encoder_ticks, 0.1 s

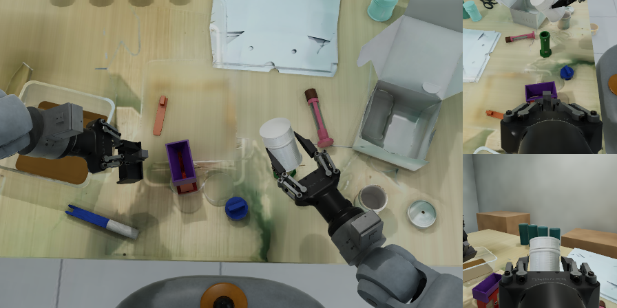R joints -49 19 -31 123 50 13 19, 458 -100 229, 81 57 -17, 58 -82 0, 57. L joints -63 -36 125 -106 -66 4 36, 439 160 198, 12 -58 -81, -99 -12 -6, 14. Camera 91 -19 1251, 32 1 -95, 3 -100 0
1488,2269,1697,3452,2622,2192,2269,57,1326,1643,3467,846,1301,2091,2453,14

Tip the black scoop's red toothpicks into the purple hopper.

1488,2269,1697,3452,2622,2192,2269,16,1288,1650,3493,829,1361,2138,2474,0
